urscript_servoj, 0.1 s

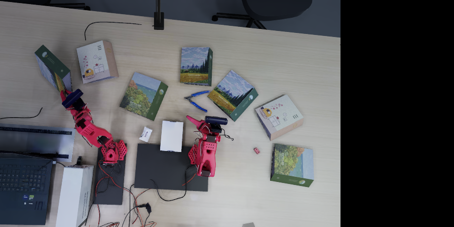R joints 5 -96 87 70 69, 126 -197 38, 48 -5 -88, -41 -89 -18, 115. L joints -47 24 38 -48 70, 211 430 67, 64 72 -25, 62 -68 -38, 3. Camera -3 -5 945, 17 -4 -98, 6 -100 5
servoj([0.0799, -1.6698, 1.5098, 1.2272, 1.2075]) # right
rq_move(0) # right
servoj([-0.8273, 0.4249, 0.6618, -0.8323, 1.2136]) # left
rq_move(249) # left

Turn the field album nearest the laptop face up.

servoj([-0.7474, 0.3709, 0.6192, -0.7766, 1.6264]) # left
rq_move(255) # left
